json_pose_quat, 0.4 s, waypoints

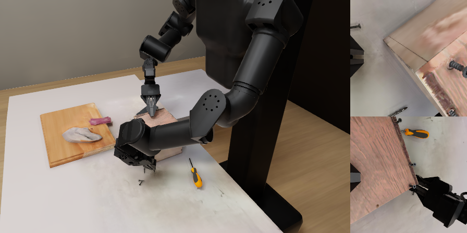R 237 -145 165, 23 60 -76, 93 -36 0, 0. L 316 28 40, -51 -20 -84, -74 60 31, 6. Camera 597 752 749, -39 -75 -53, -89 47 0
{"right": {"position": [0.237, -0.145, 0.165], "rotation": [0.195, -0.775, -0.531, -0.283], "gripper": 0.000}, "left": {"position": [0.316, 0.028, 0.040], "rotation": [0.283, 0.447, -0.848, -0.034], "gripper": 0.006}}

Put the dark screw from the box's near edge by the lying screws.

{"right": {"rotation": [0.195, -0.776, -0.530, -0.282]}, "left": {"position": [0.313, 0.026, 0.031], "rotation": [0.283, 0.446, -0.848, -0.034], "gripper": 0.024}}
